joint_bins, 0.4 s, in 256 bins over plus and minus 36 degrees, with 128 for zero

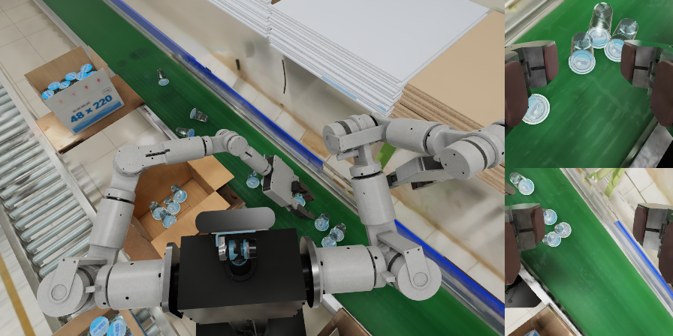R joints -145 -102 99 104 10 147 -158, 260 -511 439, 30 -1 -95, -3 -100 0, 101. L joints -16 104 25 -63 29 -45 -130, 328 -278 172, -16 -61 -78, -97 22 3, 78. Camera -196 -26 1313, 54 -2 -84, -7 -100 -2

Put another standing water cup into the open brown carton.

128 128 128 128 128 128 128 255 127 131 131 126 127 133 126 194
